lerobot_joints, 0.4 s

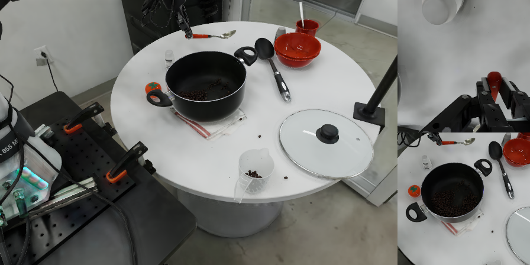R joints 39 53 -20 -92 -6 147 76, 674 206 98, 19 -26 -95, 69 72 -6, 16. Camera 54 -478 589, 45 48 -75, 70 -71 -4
{"j1.pos": 38.6, "j2.pos": 53.4, "j3.pos": -20.2, "j4.pos": -92.2, "j5.pos": -6.5, "j6.pos": 147.0, "j7.pos": 75.8, "grip.pos": 19}

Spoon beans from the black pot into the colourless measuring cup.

{"j1.pos": 37.6, "j2.pos": 64.3, "j3.pos": -20.1, "j4.pos": -82.4, "j5.pos": -6.1, "j6.pos": 149.1, "j7.pos": 78.1, "grip.pos": 0}
